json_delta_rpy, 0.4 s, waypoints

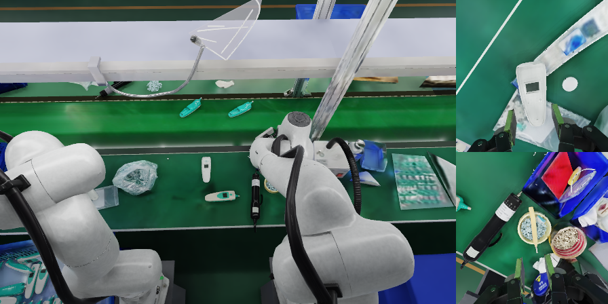R 378 -237 160, 0 1 -100, 67 -75 -1, 32. L 375 579 56, -1 0 -100, 73 -68 0, 52. Camera -97 -8 1145, 50 -3 -87, -3 -100 1

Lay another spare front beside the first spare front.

{"right": {"position": {"x": -0.1, "y": 0.1, "z": 0.0}, "grip": 0.37}, "left": {"position": {"x": 2.3, "y": -3.5, "z": -36.8}, "rotation": {"roll": 0.1, "pitch": -0.8, "yaw": -0.5}}}
